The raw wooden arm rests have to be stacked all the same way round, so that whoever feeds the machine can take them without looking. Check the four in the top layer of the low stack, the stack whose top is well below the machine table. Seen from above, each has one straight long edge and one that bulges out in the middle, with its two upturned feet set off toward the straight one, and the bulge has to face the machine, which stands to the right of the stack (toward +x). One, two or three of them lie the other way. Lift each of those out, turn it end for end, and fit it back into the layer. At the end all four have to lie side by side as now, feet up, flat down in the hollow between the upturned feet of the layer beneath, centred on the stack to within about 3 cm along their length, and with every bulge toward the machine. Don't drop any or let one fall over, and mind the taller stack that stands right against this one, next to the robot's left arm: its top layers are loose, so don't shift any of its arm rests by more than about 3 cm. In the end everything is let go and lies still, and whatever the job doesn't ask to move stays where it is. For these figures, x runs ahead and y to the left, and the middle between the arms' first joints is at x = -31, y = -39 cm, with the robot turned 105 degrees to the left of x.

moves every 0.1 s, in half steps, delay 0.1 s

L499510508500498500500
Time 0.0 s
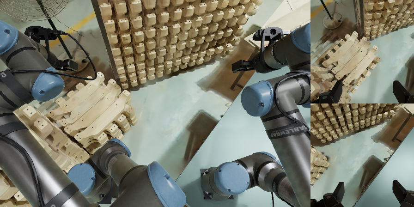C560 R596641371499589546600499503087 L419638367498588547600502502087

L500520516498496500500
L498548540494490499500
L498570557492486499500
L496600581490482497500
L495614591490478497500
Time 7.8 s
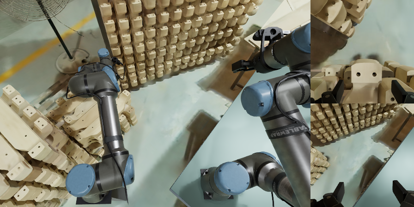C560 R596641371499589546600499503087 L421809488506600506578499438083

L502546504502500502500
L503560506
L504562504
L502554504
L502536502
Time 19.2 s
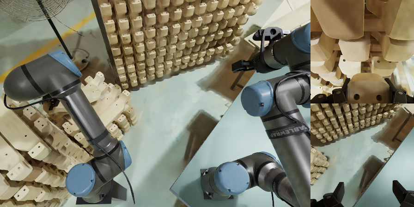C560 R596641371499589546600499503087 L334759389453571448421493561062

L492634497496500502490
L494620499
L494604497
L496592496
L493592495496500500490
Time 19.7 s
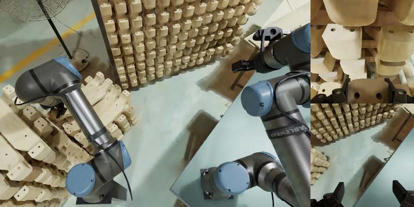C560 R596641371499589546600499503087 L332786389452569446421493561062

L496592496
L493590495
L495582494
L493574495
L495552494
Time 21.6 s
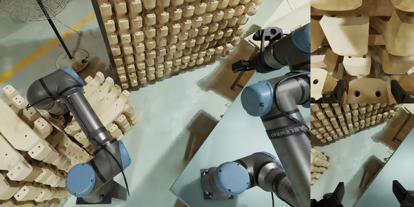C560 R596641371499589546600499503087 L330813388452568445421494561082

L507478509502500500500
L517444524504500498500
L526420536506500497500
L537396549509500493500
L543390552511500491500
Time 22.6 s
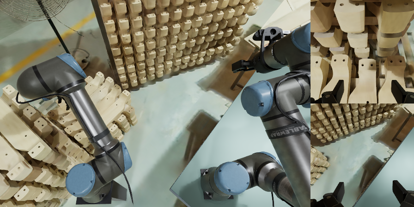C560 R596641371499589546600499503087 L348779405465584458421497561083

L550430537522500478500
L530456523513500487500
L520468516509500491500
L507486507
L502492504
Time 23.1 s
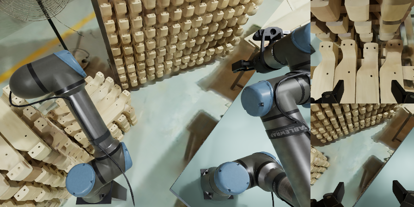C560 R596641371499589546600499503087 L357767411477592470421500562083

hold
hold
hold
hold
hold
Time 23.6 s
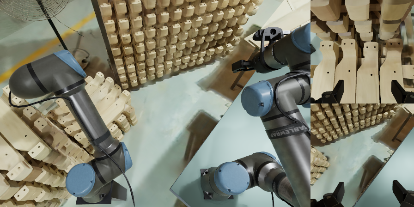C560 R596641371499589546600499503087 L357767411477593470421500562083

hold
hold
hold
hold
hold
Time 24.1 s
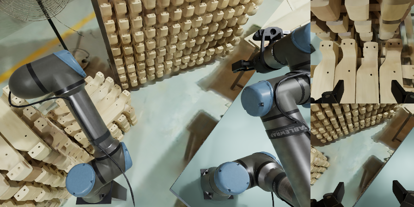C560 R596641371499589546600499503087 L357767411477593470421500562083

hold
hold
hold
hold
hold
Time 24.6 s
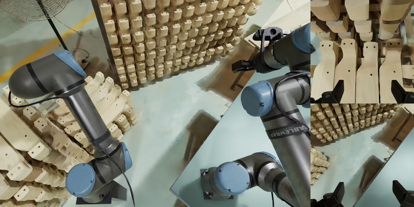C560 R596641371499589546600499503087 L357767411477593470421500562083

done
